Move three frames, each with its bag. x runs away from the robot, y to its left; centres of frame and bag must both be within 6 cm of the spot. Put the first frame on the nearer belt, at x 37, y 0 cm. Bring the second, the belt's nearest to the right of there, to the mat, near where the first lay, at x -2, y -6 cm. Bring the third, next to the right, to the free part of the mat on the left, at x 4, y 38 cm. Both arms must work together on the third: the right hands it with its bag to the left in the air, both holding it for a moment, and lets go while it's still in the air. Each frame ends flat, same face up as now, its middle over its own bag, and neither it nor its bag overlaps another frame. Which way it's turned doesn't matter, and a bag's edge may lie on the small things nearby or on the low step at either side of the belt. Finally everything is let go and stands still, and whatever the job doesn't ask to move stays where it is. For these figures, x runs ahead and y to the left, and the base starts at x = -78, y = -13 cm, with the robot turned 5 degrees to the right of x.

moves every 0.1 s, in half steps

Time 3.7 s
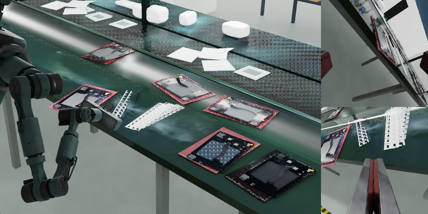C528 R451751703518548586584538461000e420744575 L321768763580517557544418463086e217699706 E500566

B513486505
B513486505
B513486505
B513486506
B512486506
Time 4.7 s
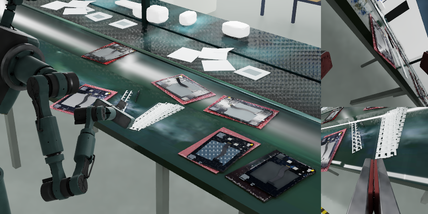C528 R462751706516548586585538464000e434744577 L330768763578517560545418464086e229699703 E500566

B513485506
B513485506
B513486505
B513486505
B512486505
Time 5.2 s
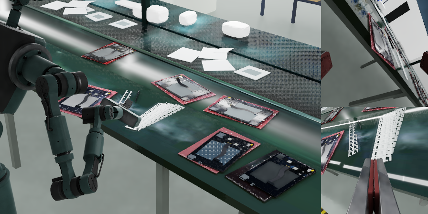C528 R468751708515548587586538465000e442744578 L335768763578517561546418465086e234699702 E500566

B512486506
B512486506
B513486506
B513486505
B513486505
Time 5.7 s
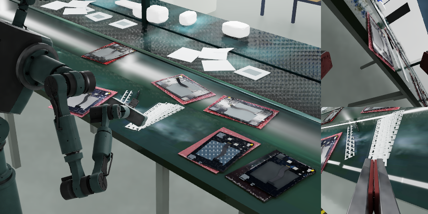C528 R473751710514548587586538466000e449744580 L340768763577517562546418466086e240699700 E500566

B513486506
B512486506
B512486506
B512485505
B513485505
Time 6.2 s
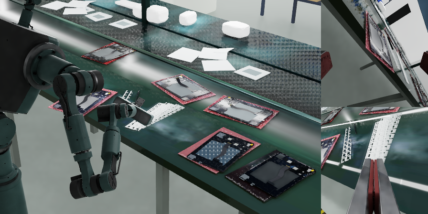C528 R479751711512548587587538467000e456744582 L345768763576517563547418466086e245699699 E500566

B513485505
B513486505
B513486506
B513486506
B512486506
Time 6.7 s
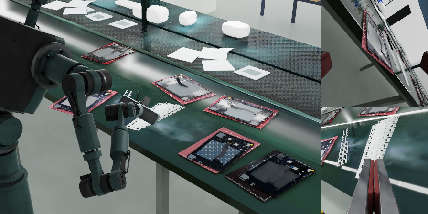C528 R484751713511548587587538468000e464744583 L349768763575517564547418467086e251699698 E500566

B512486506
B512486505
B513486505
B513486505
B513486506
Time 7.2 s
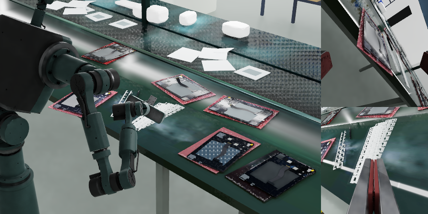C528 R490751715510548587587538469000e471744585 L354768763574517565547418468086e257699697 E500566

B513485506
B512485506
B512485506
B512486505
B513486505
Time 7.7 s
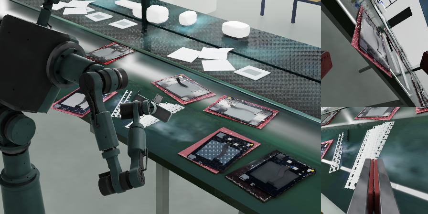C528 R495751717509548588588538471000e478744587 L359768763573517566548418468086e263699695 E500566

B513486505
B513486505
B513486506
B513486506
B512486506
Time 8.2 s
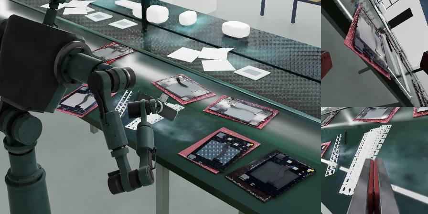C528 R500751720508548588588538472000e485744589 L364768764572517567548418469086e268699694 E500566

B512486506
B512486505
B509489504
B506493502
hold
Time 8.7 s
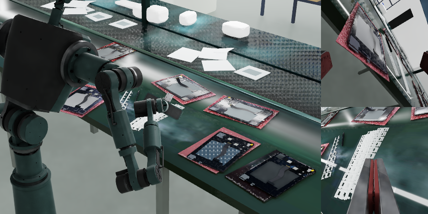C528 R505751721507548588589538473000e491744590 L368768764572517568549418470086e273700694 E500566

hold
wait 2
L506504501498502494500e497514505
L524514504491504482500e489546519
L543526509481506467500e483582537
L558534517473510457500e484608557
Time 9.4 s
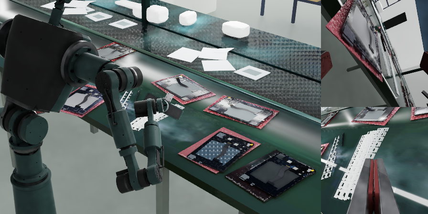C528 R505751721507548588589538473000e491744590 L374772765576511563532408478086e271711700 E500566

L565540527470514457500e487620573
L566540540473514460500e495620583
L560538542475514466500e504606584
L546528540480512475500e507580572
L528516529489506486500e506546546
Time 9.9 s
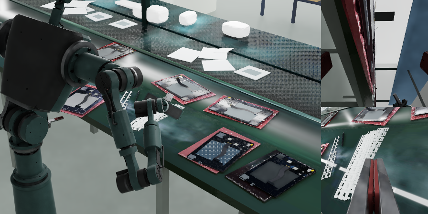C528 R505751722507548588589538473000e491744590 L388781774585500553501400499086e270736718 E500566

L512506511e504518517
hold
hold
hold
hold
L500500500500500500460
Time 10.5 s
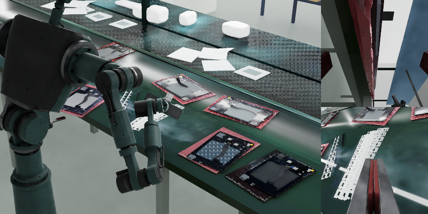C528 R505751722507548588589538473000e491744590 L389782775585500552500400500086e270739720 E500566

L500500500500500500460
L500500500500500500460
L500500500500500500460
L500500500500500500460
L500500500500500500477
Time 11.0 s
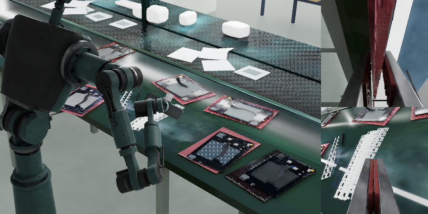C528 R505751722507548588589538473000e491744590 L389782775585500552500400500009e270738720 E500566

L500500500500500500491
L500500500500500500491
L500500500500500500491
L500480500
L500460500
L519446521
L540438540
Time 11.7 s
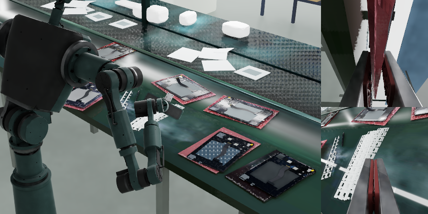C528 R505751722507548588589538473000e491744590 L392774777585501552500400502009e271736717 E500566

L545434546
L546432548
L545436546
L545436546
L549442551
